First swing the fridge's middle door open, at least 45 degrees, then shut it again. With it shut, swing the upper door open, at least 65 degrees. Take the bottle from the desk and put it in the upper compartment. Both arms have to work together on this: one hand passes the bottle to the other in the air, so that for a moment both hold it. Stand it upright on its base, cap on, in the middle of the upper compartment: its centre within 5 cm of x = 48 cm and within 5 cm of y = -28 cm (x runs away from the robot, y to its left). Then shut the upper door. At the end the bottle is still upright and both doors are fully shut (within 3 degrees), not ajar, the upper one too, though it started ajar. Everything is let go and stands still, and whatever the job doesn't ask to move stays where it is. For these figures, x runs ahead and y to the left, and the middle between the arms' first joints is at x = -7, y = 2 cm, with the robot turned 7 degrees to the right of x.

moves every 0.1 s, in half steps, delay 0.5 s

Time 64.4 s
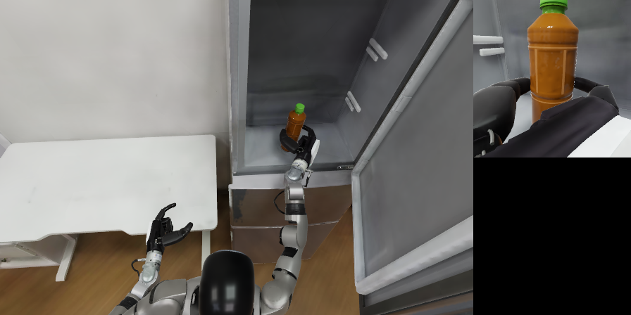C553 R558671413463492593593506537082e548687316 L451714345574485566434499575094e420699254

R506478471504500495509 L506510494
R517478443504500495509 L506510494
R515470428504498495507 L506510494
R508464425507498496506 L504510495
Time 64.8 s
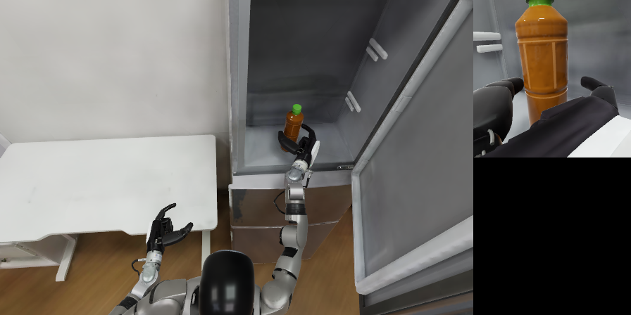C553 R558671413463492593593506537086e549688316 L451714345574485566433500575094e420699254

R512466423508498498506 L504508495
R516470422508500498506 L502506496
R519478423513506499505 L502506496
R521488422520514498505 L502504499
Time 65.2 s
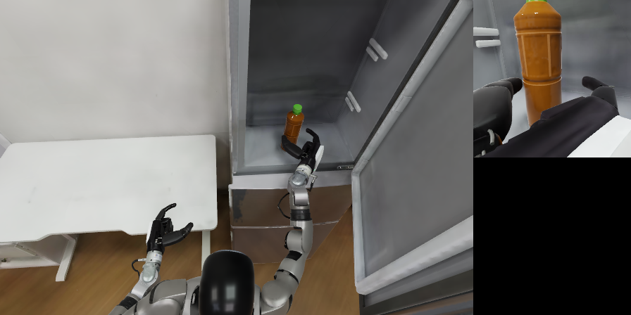C553 R563673406465494593593506536091e555692312 L451714345574486566434500575094e420699254

R522488428522518498505 L502504499
R526482428527522498505 L501504497
R531488427528526500505
R531496432526524501505
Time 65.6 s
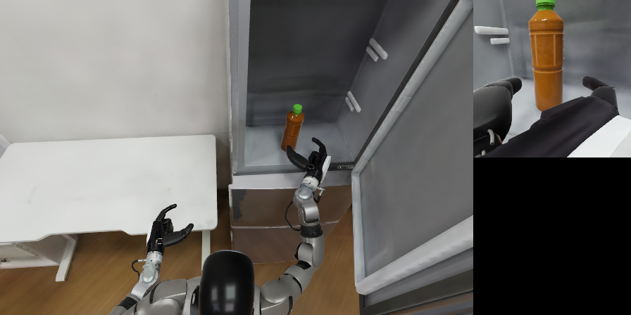C553 R566674394465494593593504535092e562699304 L451715345574487566434500575094e420699254

R533498435521522504505
R539502437518520506505
R537506442514516508505
R529494459514512503505
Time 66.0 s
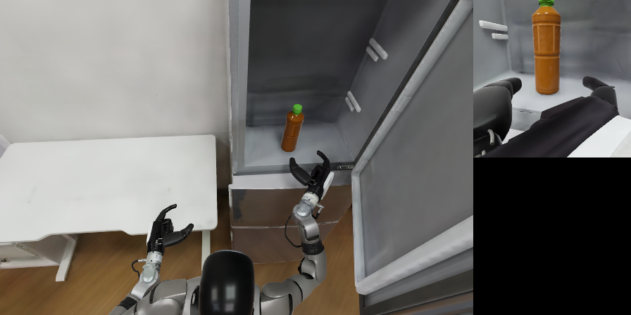C553 R569681383475487596597503525092e564709295 L451715345574487566434500575094e420699254

R525492468512512504505
R523498472509510504505
R521504473507510503505
R522498478507510500505
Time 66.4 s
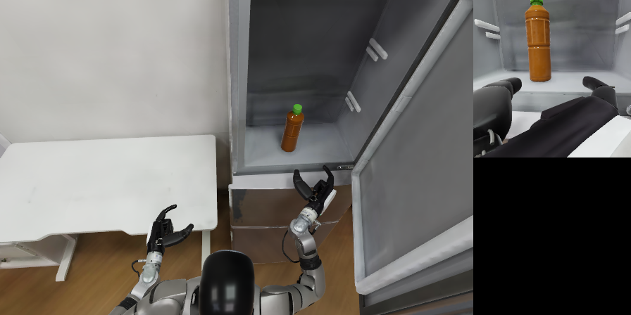C553 R573688373485481597598507517092e564717287 L451715345574487566434500575095e420699254

R517494482507508500505
R516494483506508499505
R516494483506508499505
R515494486506508499505
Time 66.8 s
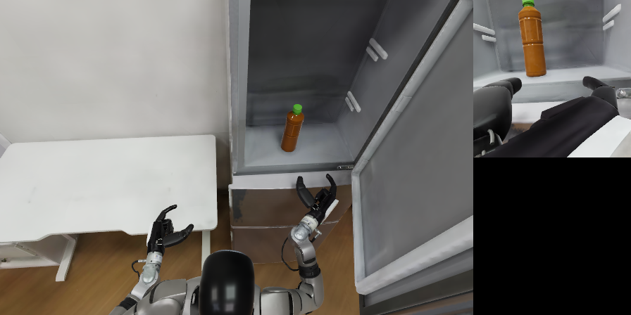C553 R576691369490479597598512513092e563720282 L452715345575487565434500575095e420699253

R515494486504508500505
R513492487503506498505
R513490490504506495505
R509488495504504495505
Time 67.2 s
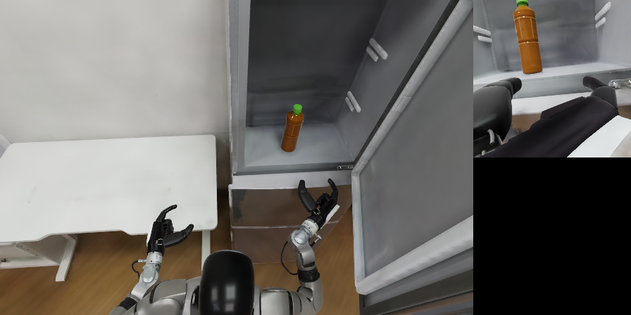C553 R577694367493477597598514511092e562722280 L452715345575487565434500575095e420699253

R507484496504504495505
R507488496502504496505
R505488497502502496505
R505488497502502496505
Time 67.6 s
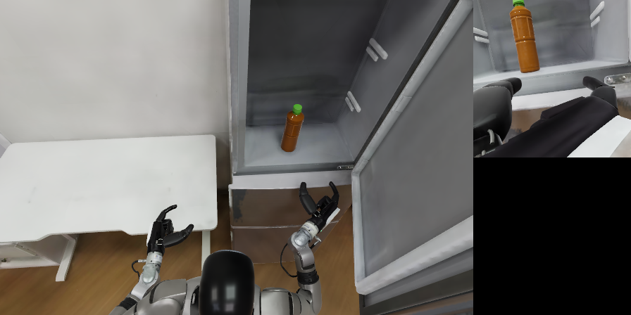C553 R579695365495477597598516509092e561723278 L452715345575487565434500575095e420699253

R505488497501502495505
R503488498501502495505
R503488498501502495505
R504488500502502496505
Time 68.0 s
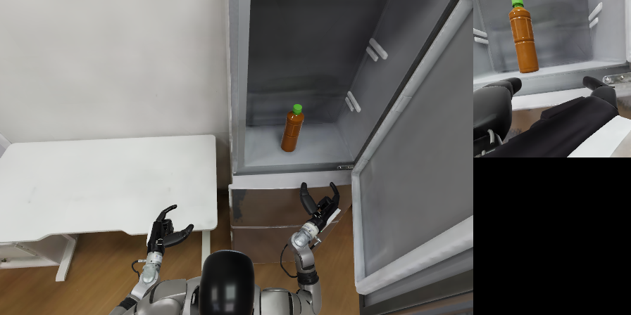C553 R579695365496476597598516508092e561723278 L452715345575487565434500575095e420699253

R504488500502502496505
R503488498502502496505
R505488497502502496505
R522510487503508501505
R538532474503514505505
R552542466505520509505
R544520473507516503505
R544520473507516503505
R549528468505518504505
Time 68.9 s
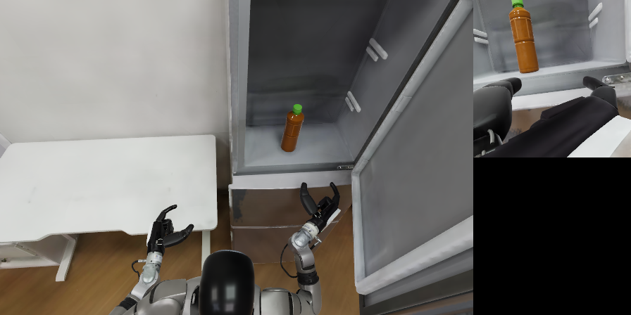C553 R579696364496477597598517508092e560724277 L452715345575487565434500575095e420699253

R556540461504522507505
R545522470504516502500
R547516469504516500500
R554518465503518501500
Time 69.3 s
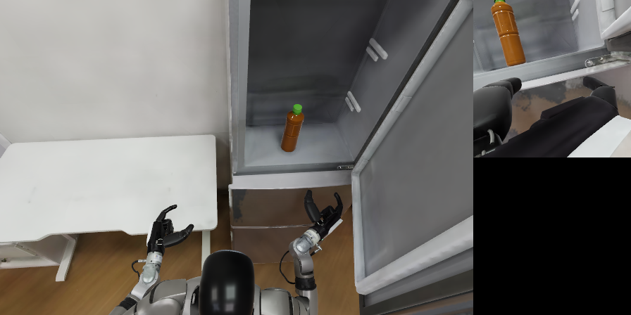C553 R586704360506476597597524500092e557727272 L452715345575487565434500575095e420699253

R564528459503520501500
R549516468502516499500
R552504466501516495500
R559496462500516493500
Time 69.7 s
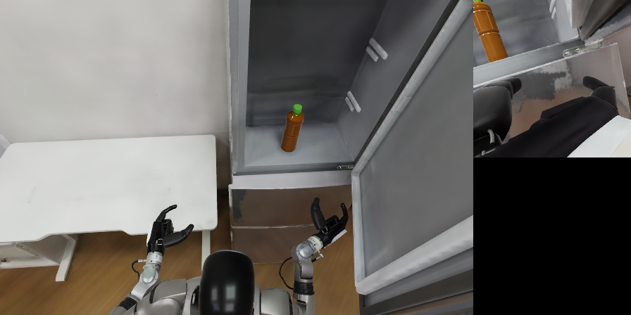C553 R593712355517476596595531491092e555729268 L452715345575487565434500575095e420699253

R573496454500520493500
R556492466502516492500
R556490466501516490500
R563490462500518488500
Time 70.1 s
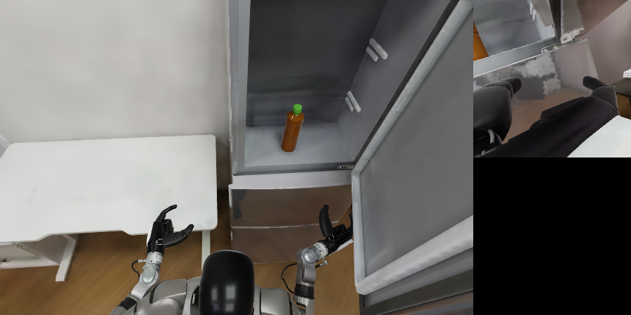C553 R602718349527476593592535482092e553730266 L452715345575487565434500575095e420699253

R573490454499522487500
R555488464499518487500
R554484465499516487500
R559480462499516487500
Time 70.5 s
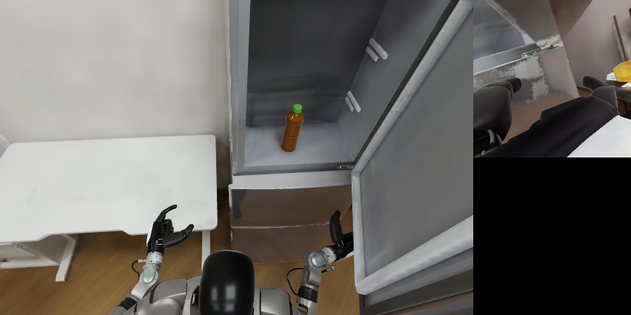C553 R612720342536476590590535474092e554729265 L452715345575487565434500575095e420699253

R571480452500518488500
R553480463498514489500
R552480462499514491500
R555480460499516491500
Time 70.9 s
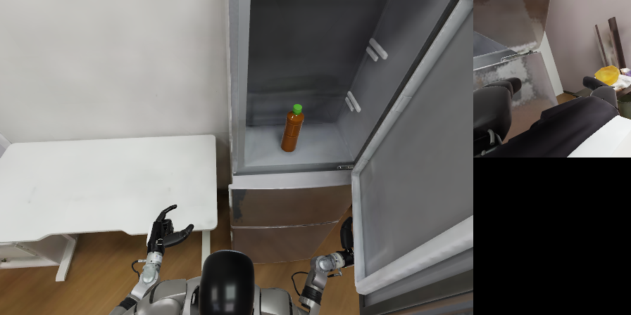C553 R622721335545475586587532464093e555729265 L452715345575487565434500575095e420699253

R568478450499518491500
R552480462498514492500
R549478461500512493500
R551474457502512492500
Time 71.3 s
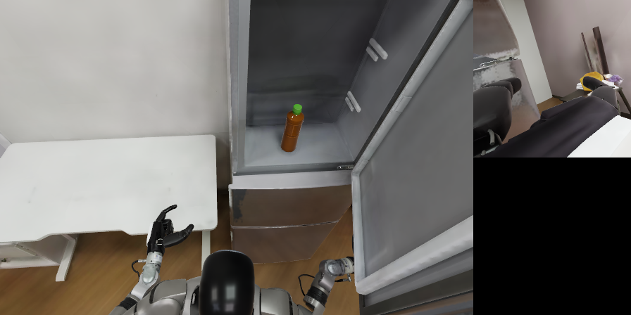C553 R632721328552474581584530456093e557727266 L452715345575487565434500575095e420699253

R552472454502512492500
R540444462505504490500
R529414471510496485500
R520382479516490476500
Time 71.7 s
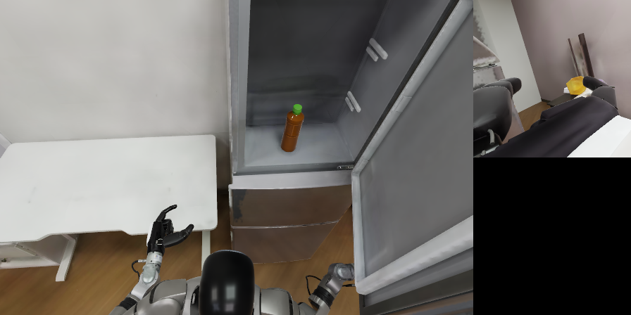C553 R642720321559473576580530448093e559726267 L452715345575487565434500575095e420699253

R514370485521486473500
R490386487528486473500
R473406486535488477500
R447430490540488481500
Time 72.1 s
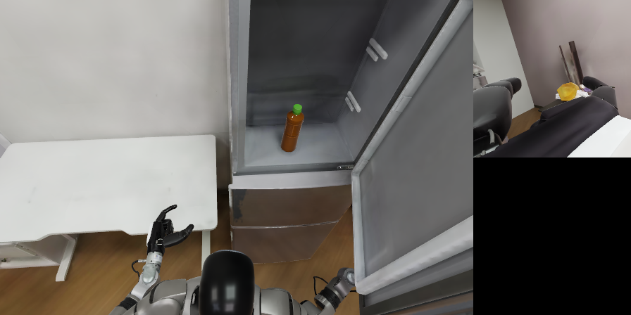C553 R650714313561468572579529446093e562723267 L452715345575487565434500575095e420699253

R433436494542486481500
R421442497543484483500
R418442496544482480500
R416446500544482480500
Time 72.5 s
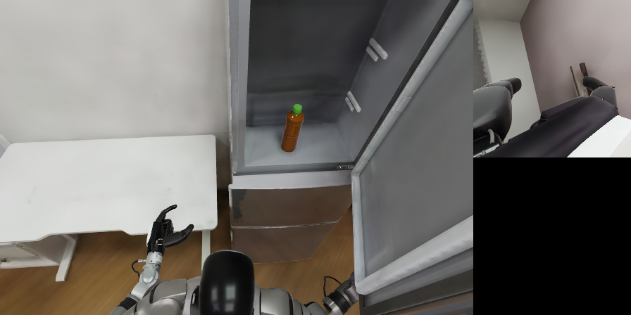C553 R650698310552450569585528456093e563722266 L452715345575487565434500575095e420699253

R413446506543478479500
R411456512538476482500
R407462517532472483500
R408474530517470485500
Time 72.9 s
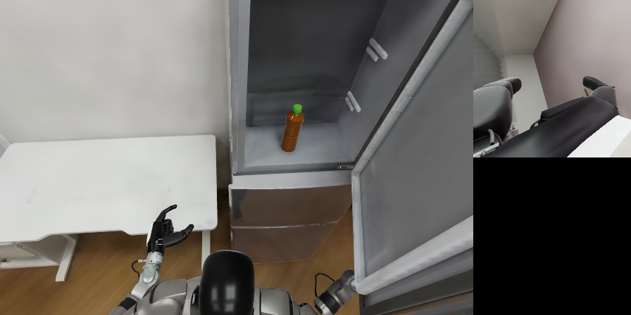C553 R639692308545431556589533469093e557727266 L452715345575487565434500575095e420699253

R409482543505468485500
R434486538499476487500
R439494546494478490500
R438500556488476491500
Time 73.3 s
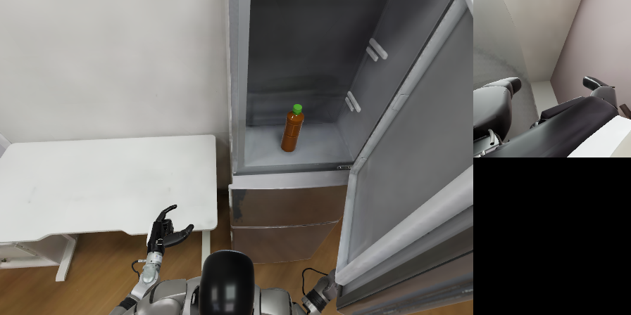C553 R626687308534416541594532488093e550732266 L452715345575487565434500575095e420699253

R443504556488478491500
R435502558486478488500
R429506560485480486500
R440502548486484488500
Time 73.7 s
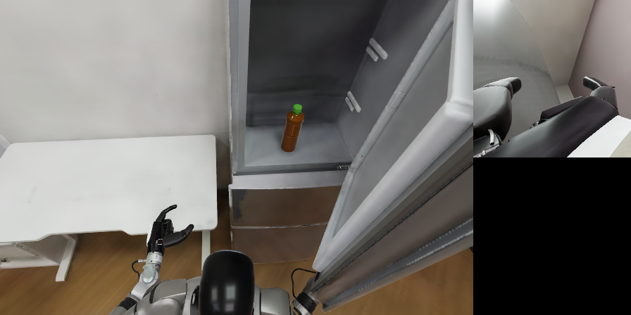C553 R616686313524413543596528501093e545734264 L452715345575487565434500575095e420699253

R438502549485484486500
R432506553481482484500
R424508564478484483500
R427508568477486481500
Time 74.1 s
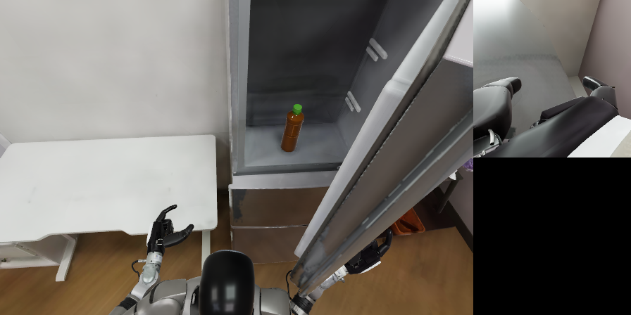C553 R607688321517415551596526510093e543734263 L452715345575487565434500575095e420699253

R426512575475488482500
R432514576474490483500
R437508573477492486500
R442502570480494486500
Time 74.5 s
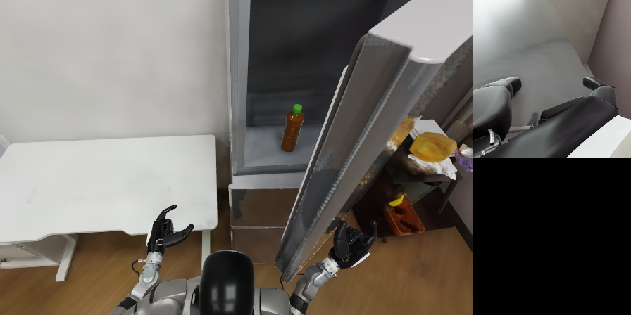C553 R599690327509419558596522515093e541734262 L452715345575487565434500575095e420699253

R445500571483496484500
R446498570485500483500
R451500570486504485500
R453502568487504487500
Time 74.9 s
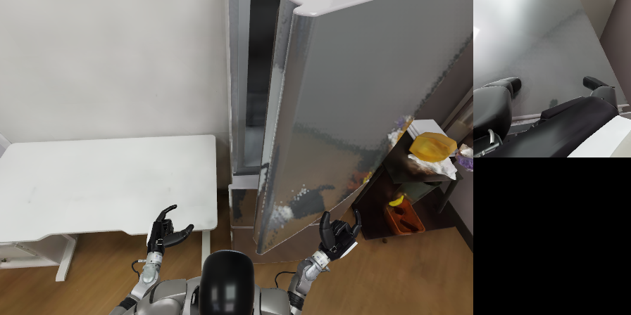C553 R589693339501428569597518517093e540735264 L452715345575487565434500575095e420699253

R456502574489504490500
R455500576492504491500
R457500580491504494500
R458500577493502492500
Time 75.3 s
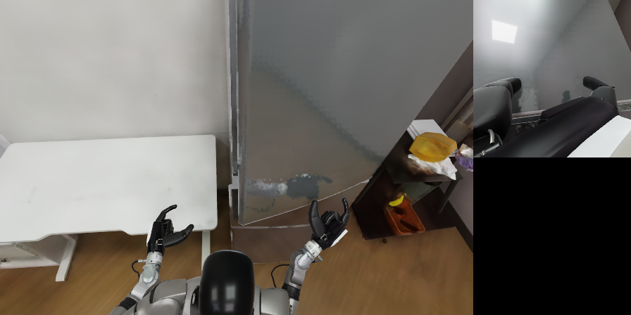C553 R583693349498433574598513515093e540735270 L452715345575487565434500575095e420699253

R464496560496502493500
R469496545497500495500
R473492526499498494500
R473488521498496492500
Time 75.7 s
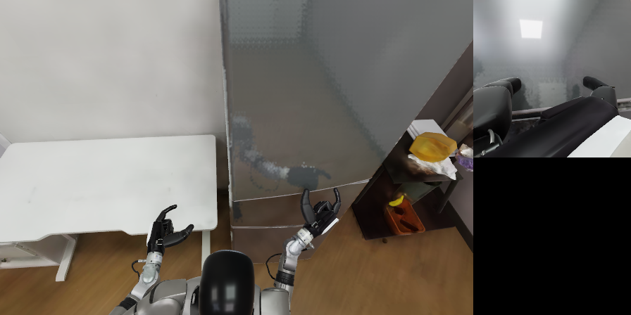C553 R578694361500436577599512511093e539735280 L452715345575487565434500575095e420699253

R468496498493488492500
R465504477490482492500
R466498479494484494500
R470486474500486496500
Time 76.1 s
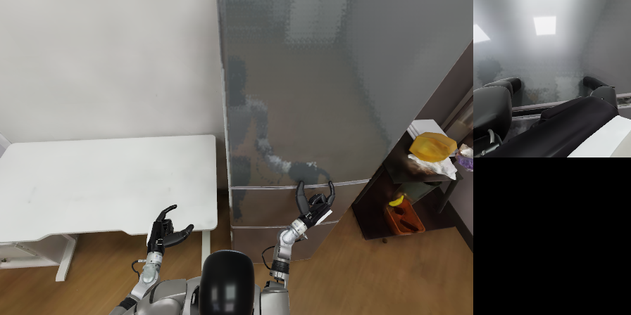C553 R577695366503437578599513507093e537734285 L452715345575487565434500575095e420699253

R473490474500486496500
R472500470497484495500
R476494475500486496500
R479492480500488496500
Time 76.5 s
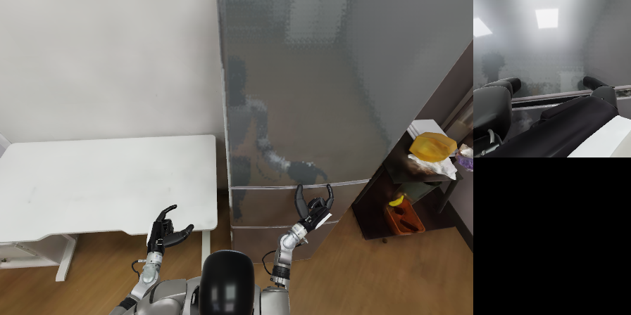C553 R575698363499442581599512511093e538735280 L452715345575487565434500575095e420699253

R481492484500490496500
R483492487500492496500
R484494489500492496500
R484494489500492496500
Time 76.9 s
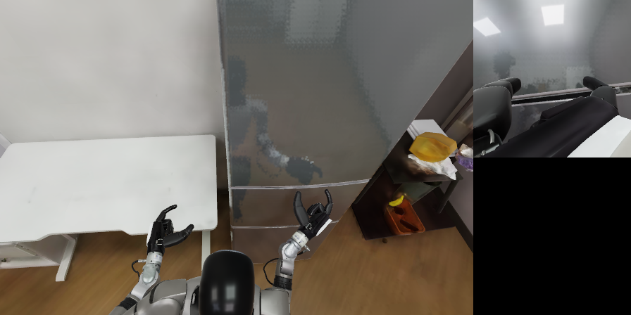C553 R573699358493443582598512516093e538736272 L452715345575487565434500575095e420699253

R486496488500492496500
R486492492500494496500
R487490498
R487490501
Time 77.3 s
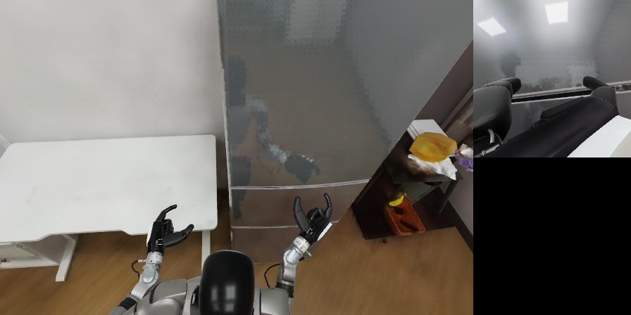C553 R572700354491444582597512519093e539736268 L452715345575487565434500575095e420699253

R488494503
R488494503
R488492503
R488492503
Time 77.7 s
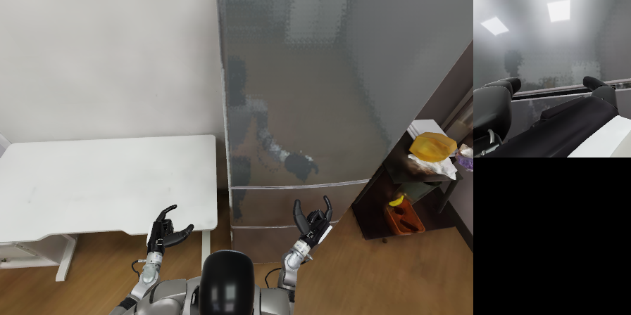C553 R572700352489445583597512521093e539735265 L452715345575487565434500575095e420699253

R490494503
R490496503
R490496503
R490496503
R490496503
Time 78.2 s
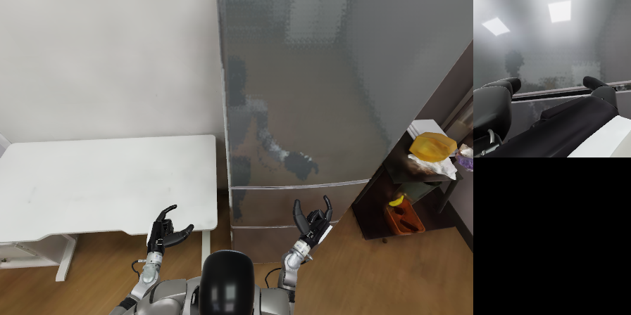C553 R572700352488445582597512522093e539735265 L452715345575487565434500575095e420699253

R490496503
R492496502
R495496503
R498498501
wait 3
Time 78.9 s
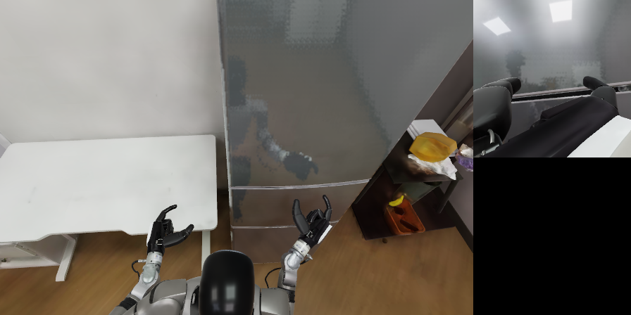C553 R571700353487445583597511522093e539735265 L452715345575487565434500575096e420699253

hold
hold
hold
hold
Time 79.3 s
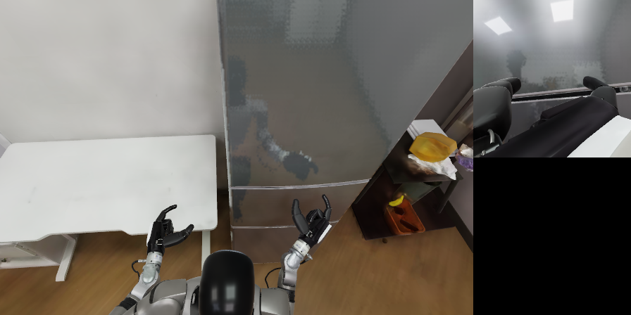C553 R571700353487445583597511523093e539735265 L452715345575487565434500575096e420699253

hold
hold
hold
hold
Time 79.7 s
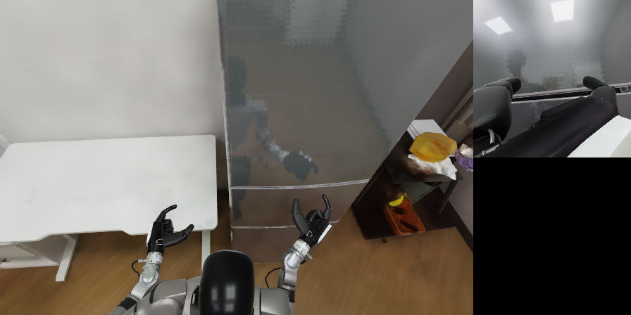C553 R571700353487445583597511523093e539735265 L452715345575487565434500575096e420699253

hold
hold
hold
hold
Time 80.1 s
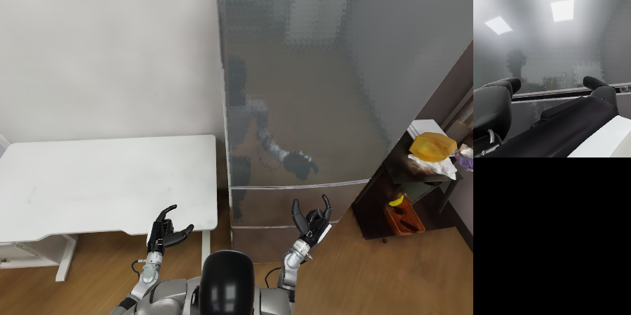C553 R571700353487445583597511523094e539735265 L452715345575487565434500575096e420699253

done
